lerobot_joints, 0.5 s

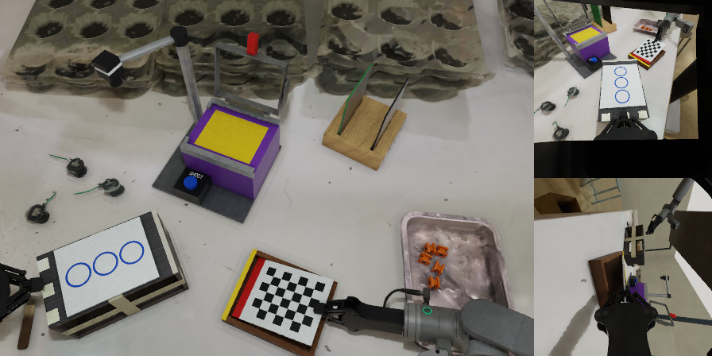R joints 44 77 -93 -115 -45 -22 -24, 267 -71 60, 22 94 -25, 17 21 96, 4. L joints -31 113 64 -100 -68 -17 -61, 302 376 134, 32 -72 -61, -91 -41 0, 0. Camera 125 21 752, 51 -1 -86, -3 -100 0
{"right_j1.pos": 43.7, "right_j2.pos": 76.5, "right_j3.pos": -93.0, "right_j4.pos": -115.3, "right_j5.pos": -44.7, "right_j6.pos": -22.1, "right_j7.pos": -23.7, "right_grip.pos": 5, "left_j1.pos": -31.1, "left_j2.pos": 113.4, "left_j3.pos": 63.7, "left_j4.pos": -100.5, "left_j5.pos": -68.1, "left_j6.pos": -17.4, "left_j7.pos": -61.2, "left_grip.pos": 0}

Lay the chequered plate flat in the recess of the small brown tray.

{"right_j1.pos": 43.4, "right_j2.pos": 74.9, "right_j3.pos": -93.1, "right_j4.pos": -114.6, "right_j5.pos": -48.7, "right_j6.pos": -19.2, "right_j7.pos": -24.5, "right_grip.pos": 19, "left_j1.pos": -31.1, "left_j2.pos": 113.4, "left_j3.pos": 63.7, "left_j4.pos": -100.5, "left_j5.pos": -68.1, "left_j6.pos": -17.4, "left_j7.pos": -61.2, "left_grip.pos": 0}
